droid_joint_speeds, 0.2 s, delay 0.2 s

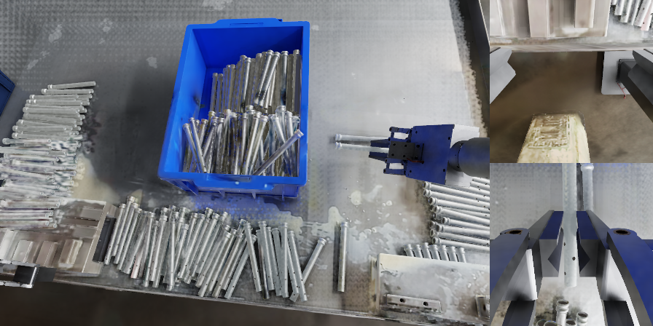R joints 165 -81 -118 -39 40 77 -62, 615 -110 58, 41 30 -86, 91 -6 42, 10. L joints 35 46 -66 -115 -80 129 -68, 318 467 147, 2 -1 -100, -1 -100 1, 82. Camera 338 45 650, 36 16 -92, 12 -98 -12

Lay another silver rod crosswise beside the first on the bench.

[-0.01, -0.10, 0.23, 0.36, -0.18, -0.26, -0.23, 1.00, 0.00, 0.00, 0.00, 0.00, 0.00, 0.00, 0.00, 0.01]
